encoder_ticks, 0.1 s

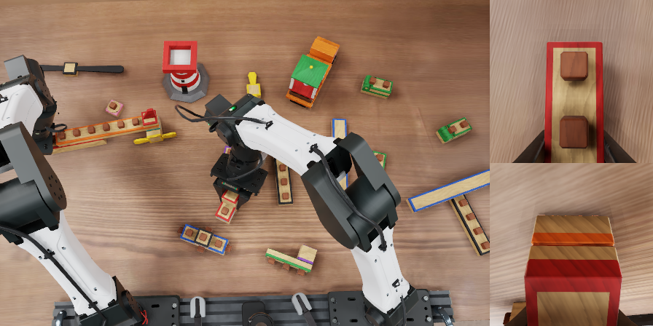R joints 41 126 91 -68 -27 63, 227 39 31, -45 21 -87, -44 -90 1, 31. L joints 21 125 87 -46 -29 -77, 363 482 24, -10 49 -86, 98 17 -2, 31. Camera 27 25 885, 31 -2 -95, -3 -100 1
2510,3486,3080,1276,1746,2765,31,2288,3473,3033,1530,1712,1177,31

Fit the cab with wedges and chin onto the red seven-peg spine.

2509,3480,3077,1279,1746,2763,0,2288,3473,3034,1530,1712,1177,0
